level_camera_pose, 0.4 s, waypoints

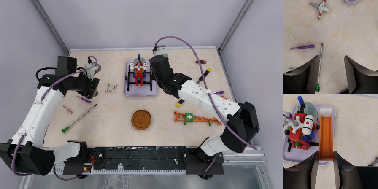R 62 625 494, -9 45 89, 99 -3 12, 29. L -262 653 392, 33 81 49, 81 3 -59, 49. Camera 855, -2 87 49, 100 2 0
R516656373491545589599497512029 L434663348533581549581503441049

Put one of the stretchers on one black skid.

R514674376498543590600500502000 L430664351516576563595506469049
